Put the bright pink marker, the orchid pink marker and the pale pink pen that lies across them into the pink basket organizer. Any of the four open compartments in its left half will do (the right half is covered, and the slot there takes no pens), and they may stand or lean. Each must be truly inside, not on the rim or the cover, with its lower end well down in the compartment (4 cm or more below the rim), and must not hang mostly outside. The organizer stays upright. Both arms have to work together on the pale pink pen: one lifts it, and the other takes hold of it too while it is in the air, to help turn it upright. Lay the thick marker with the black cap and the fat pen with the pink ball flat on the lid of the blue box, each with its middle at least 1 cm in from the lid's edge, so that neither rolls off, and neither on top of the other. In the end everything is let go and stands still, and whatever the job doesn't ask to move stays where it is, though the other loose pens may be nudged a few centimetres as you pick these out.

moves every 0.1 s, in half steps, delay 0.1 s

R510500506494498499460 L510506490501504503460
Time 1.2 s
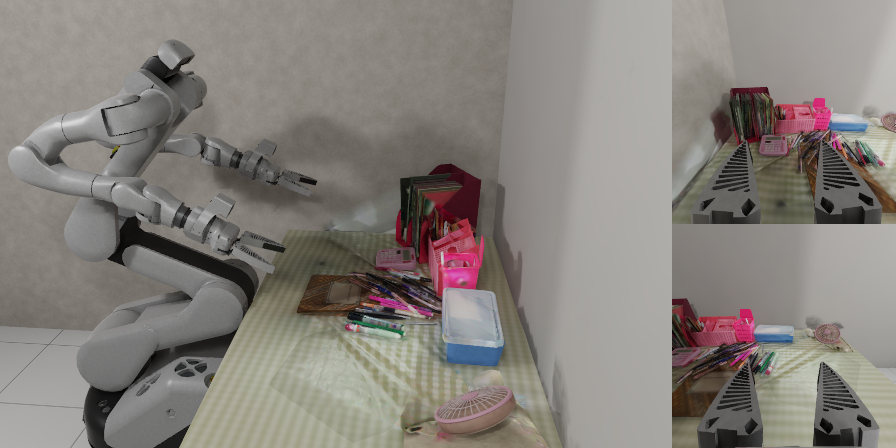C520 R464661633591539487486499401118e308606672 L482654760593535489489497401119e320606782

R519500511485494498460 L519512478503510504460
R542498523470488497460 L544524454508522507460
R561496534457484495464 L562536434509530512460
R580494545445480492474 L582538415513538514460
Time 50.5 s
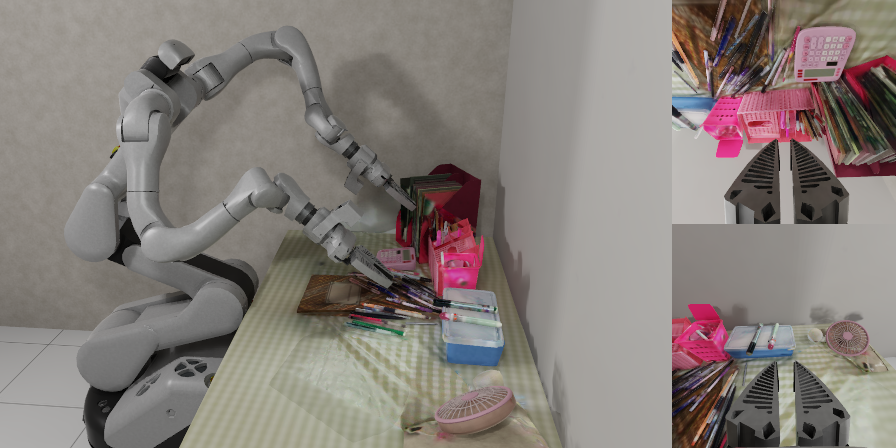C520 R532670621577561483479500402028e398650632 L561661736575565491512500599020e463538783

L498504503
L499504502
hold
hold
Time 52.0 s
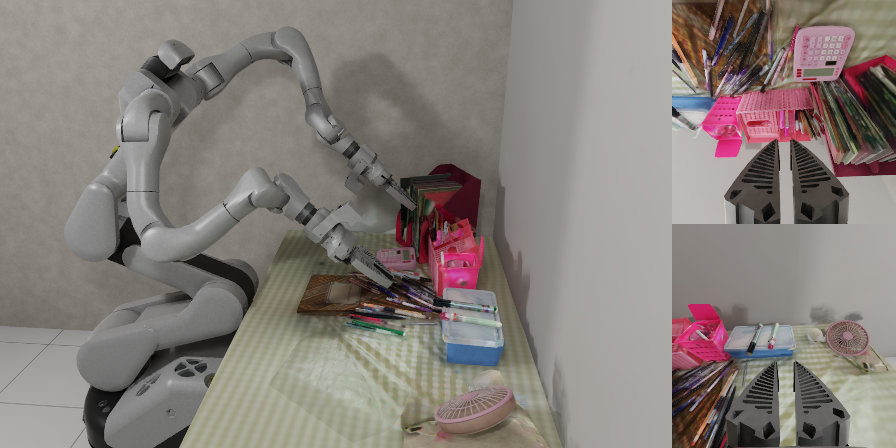C520 R532670621577561483479500402028e398650632 L561661737575565491512500599020e463538785

done
